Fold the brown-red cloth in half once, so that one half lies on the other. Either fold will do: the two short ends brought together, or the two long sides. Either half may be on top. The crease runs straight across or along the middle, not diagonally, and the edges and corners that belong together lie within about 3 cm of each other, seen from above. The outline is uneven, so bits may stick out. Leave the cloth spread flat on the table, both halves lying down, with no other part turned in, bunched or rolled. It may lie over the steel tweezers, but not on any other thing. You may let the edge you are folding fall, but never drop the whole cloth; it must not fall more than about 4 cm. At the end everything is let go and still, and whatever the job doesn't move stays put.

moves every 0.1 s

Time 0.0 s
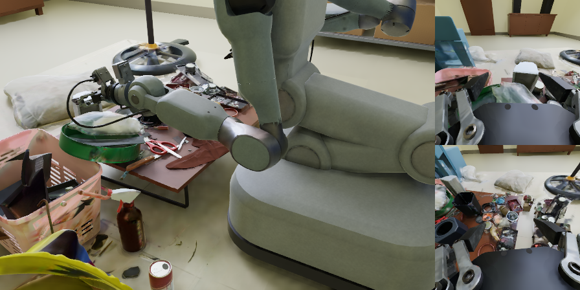C531 R505622632418553520523499597102e642570568 L392621541421528554556496583101e527618450

R500502492500497501500 L506501497499501497500
R501504484500493501500 L512501495497503493500
R503509475499490501500 L519499489495504489500e488491470
R503510469499488502500 L523496484494505487500e483489463
R504512466499486502500 L527496485493507488500
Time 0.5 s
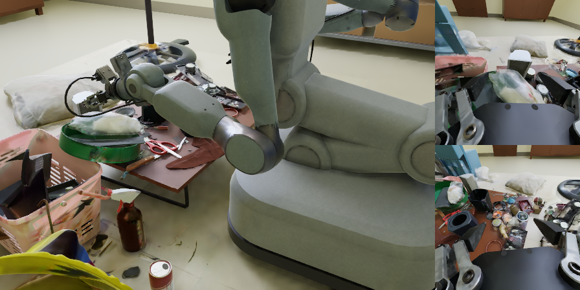C531 R506624620413550506506500600102e644566568 L400623537432547557560490579101e521613439

R505512465499486502500 L525496485493506488500
R504509478499492501500 L519501493493505493500e450455437
R503509477499491501500 L523502496494506491500e456455454
R502509469500487502500 L528503493494507487500
R503509478499491501500 L517499493495505493500
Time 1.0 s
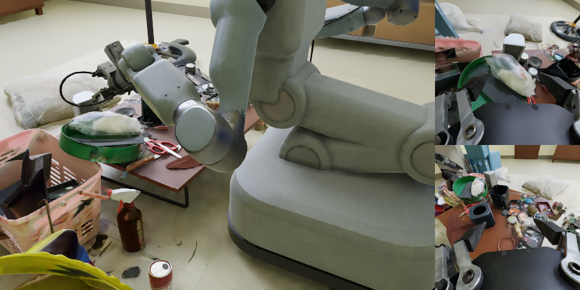C531 R507627605412546488486500599102e645562571 L411623532448564557564486575101e497590410

R503509478499491502500 L519501494495504492500e471460478
R503510470500488503500 L526503490494505487500e463445474
R503508478499491501500 L517500492495505493500
R501508477499491501500 L517503492495505493500
R500509470500488502500 L526506490494506488500e474454489
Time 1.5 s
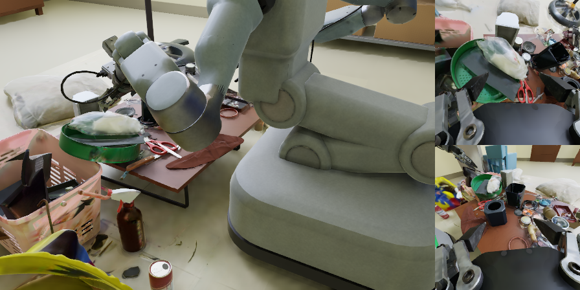C531 R509631592415543471468500595102e645562576 L421625528466577554567479571101e485571401

R501508476499491502500 L516502491495504492500e475455491
R500509477499491502492 L517506490494504492493
R499512470500489502492 L526510489493505488493
R499510474500491501495 L519508490494503491495e481466500
R498511474499491501490 L519511488493503492491
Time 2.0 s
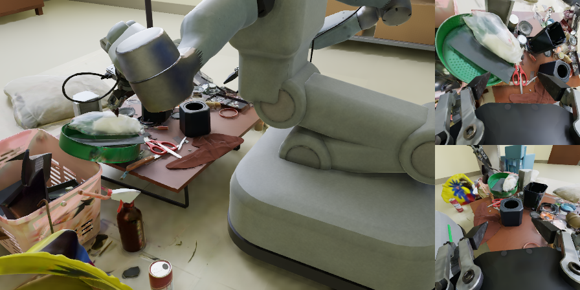C531 R509636579420541457452499588093e643565581 L431627524483586548568475569094e474552399

R496514470499490502491 L525514486492505490492
R496513475499492501493 L520512488493504491494e483472505
R495513476500493501484 L520516487492503491483
R494516474500492501485 L525522485490504491485
R494514476499493501490 L526523484489505491489
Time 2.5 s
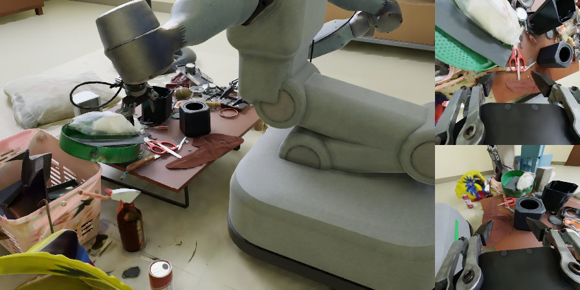C531 R507643565426539445440499580073e639573586 L442634520498592540568473568074e467542402

R493515478500494500480 L527527484488505491477e472481518
R492516477500494500483 L528533481487505492479e471486520
R491515479499495500488 L526534479487504493486e473491520
R494510487500497500500 L515522486491502496500
R496508490500497500481 L509514492495502498479
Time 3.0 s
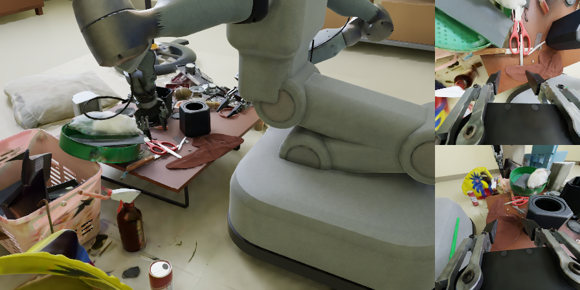C531 R504650556431539439433498574052e634580588 L452646515509597525570476567050e457539409

R495509489500497500482 L510514494496502498479
R495509490500498500488 L512515493495501497486
R497507492 L510513494496500497500
R498506494500499500500 L508510495497501498500
R498505494 L507509494497501498500e491494508
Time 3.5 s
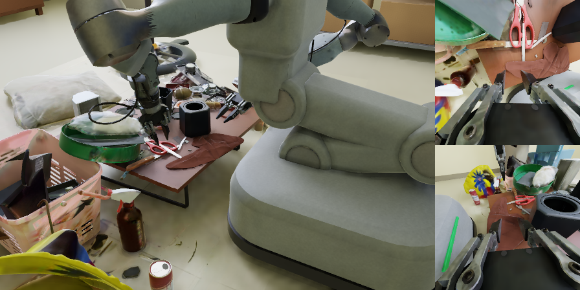C531 R503653551433539437431498572037e632584588 L456651513512597519571478567033e453539413

R497504495500499500500 L507508495497500498500e490492509
R497503496 L504507495
R498504496500499500500 L504507496498501499500
R499504495 L505507496
R499503497 L505506496
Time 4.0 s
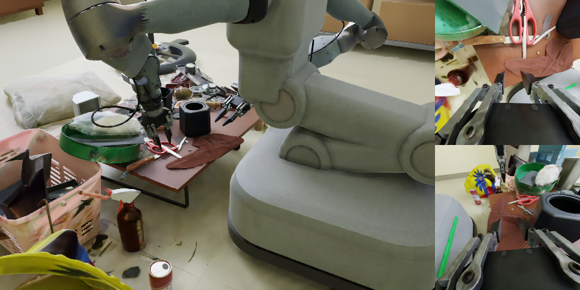C531 R502655549434538436430498571037e631586588 L457654512514598517571479567033e450538416

L504504496e494493506
L503502498e494492506
L501501497
L502502498
L502502498
L502502498
L502502498
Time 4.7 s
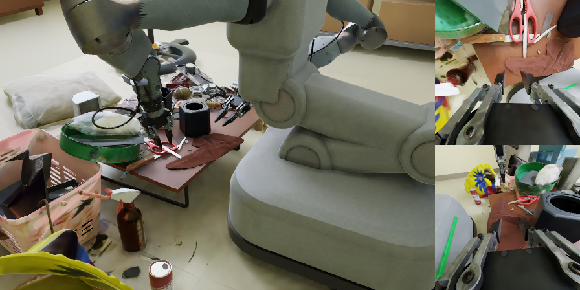C531 R502655549434538436430498571037e630586588 L458654512514598516571479567033e449536417

L502502498
hold
hold
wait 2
R497504496 L500507500
R493508491 L501513500
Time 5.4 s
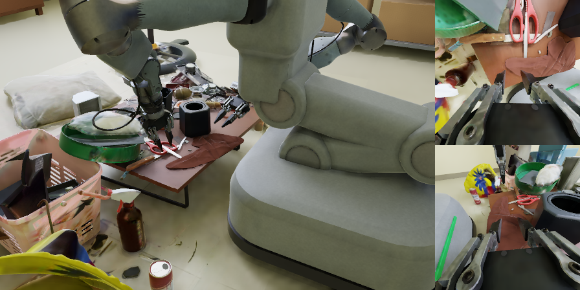C531 R501656548434538436430498571037e630587587 L458656512514598516571479567033e448536418

R490512486 L503518499
R489514485 L502518499e487499515
R490512486 L502516498e487497516
R495507493 L499509497
R496506495 L500508499
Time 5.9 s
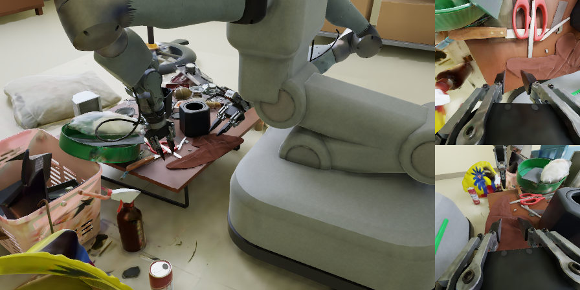C531 R496661542434538436430498571037e626593584 L459663512514598516571479567033e444536423

R495507494 L500510501
R495506493 L502511499e491499512
R496505495 L501509498e491497512
R497505496 L499507498
R497505496 L499507499
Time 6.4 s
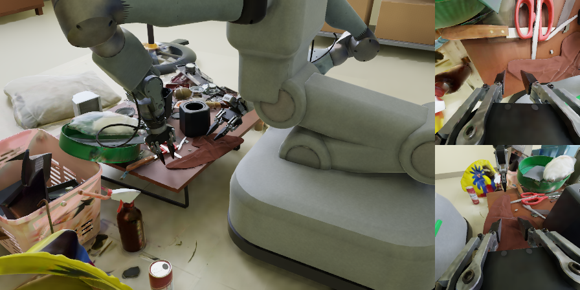C531 R494664539434538436430498571037e624596582 L459668512514598516571479567033e441535427

R497505495 L501507500
R497504496 L502507499
R499503497 L501505499e494497510
L501502499e495496508
hold
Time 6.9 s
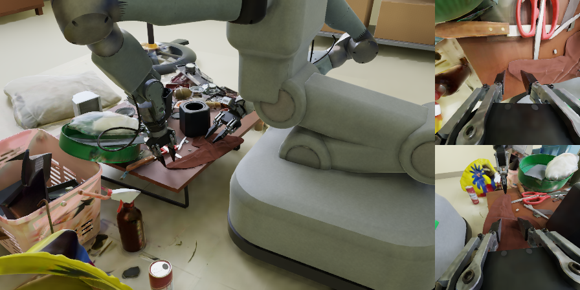C531 R493665538434538436430498571037e623597581 L459670512514598516571479567033e439535430

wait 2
L500502500
L500504500
L500505499
L501505500e495499509
L501506500e494498511
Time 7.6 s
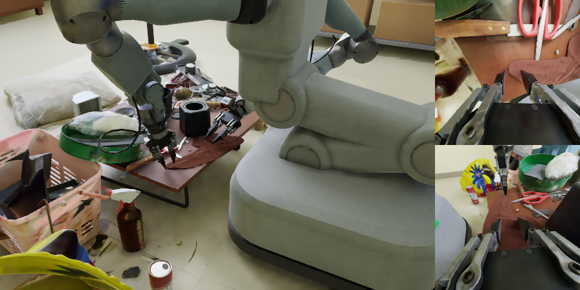C531 R493665538434538436430498571037e623597581 L459672512514598516571479567033e438535432

L500505499
L499505499
L500500500
hold
hold
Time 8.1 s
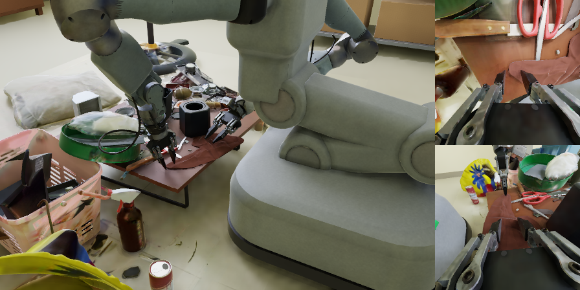C531 R493665538434538436430498571037e623597581 L459672512514598516571479567033e437535433

hold
L500500500500500500467
L500500500500500500467
L500500500500500500479
L500500500500500500489
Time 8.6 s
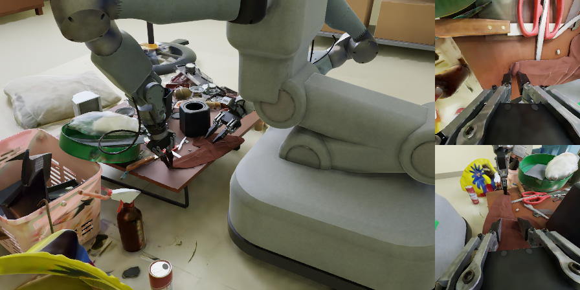C531 R493665538434538436430498571037e623597581 L460672512514598516571479567012e437535433

L500500500500500500489
L500500500500500500489
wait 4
R500502500
R500505500
R499506500
R499506500
